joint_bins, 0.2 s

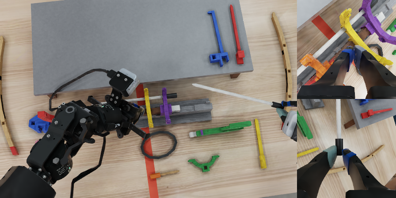R joints -12 73 -29 85 9 8 28, 264 -278 137, 63 41 -66, 78 -37 51, 10. L joints -32 -22 55 65 -55 -15 36, 307 11 69, 21 -60 -77, -65 -68 35, 0. Camera 130 14 824, 26 -3 -97, -12 -99 0

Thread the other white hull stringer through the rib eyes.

158 111 115 103 86 146 147 0 128 128 128 128 128 128 128 0
